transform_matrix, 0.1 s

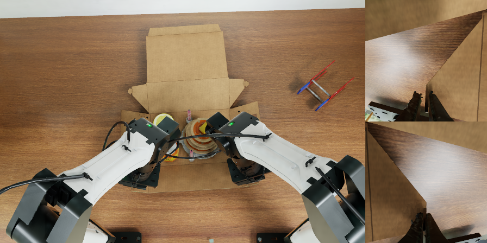R 173 -155 59, -16 -35 -92, 23 -92 31, 2. L 158 173 59, -18 34 -92, -15 -94 -31, 10. Camera 17 12 867, 36 3 -93, 0 -100 -3
right matrix: 0.960 0.227 -0.162 0.173 0.160 -0.924 -0.349 -0.155 -0.229 0.309 -0.923 0.059; gripper: 0.002
left matrix: 0.971 -0.154 -0.182 0.158 -0.086 -0.937 0.337 0.173 -0.223 -0.312 -0.924 0.059; gripper: 0.010

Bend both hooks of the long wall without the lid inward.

right matrix: 0.961 0.225 -0.163 0.172 0.158 -0.925 -0.347 -0.155 -0.229 0.307 -0.924 0.059; gripper: 0.024
left matrix: 0.972 -0.137 -0.189 0.158 -0.069 -0.943 0.326 0.167 -0.223 -0.304 -0.926 0.065; gripper: 0.024
